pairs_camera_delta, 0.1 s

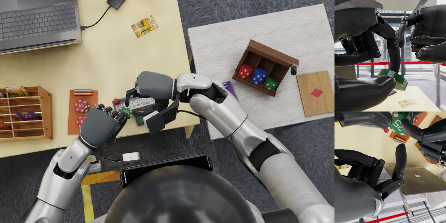R -94 -10 1019, -65 49 58, -74 -57 -35, 26, tips 47 113 104, 42 140 121, 16 103 60, 2 115 66, -20 114 63. L -119 14 1051, 43 -49 76, -38 66 64, 6, tips 58 -130 93, 44 -139 106, 21 -111 51, 1 -118 56, -19 -119 54. Camera 1260, 0 -16 -99

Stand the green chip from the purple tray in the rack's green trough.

R: position x=+26 y=+12 z=-40 rotation rx=-2.2 ry=-11.5 rz=+12.0 | L: position x=+20 y=+8 z=-24 rotation rx=-3.8 ry=+12.5 rz=-0.1 grip=-6 thumb thumb_x=+0 thumb_y=+0 thumb_z=+0 index index_x=+0 index_y=+1 index_z=+0
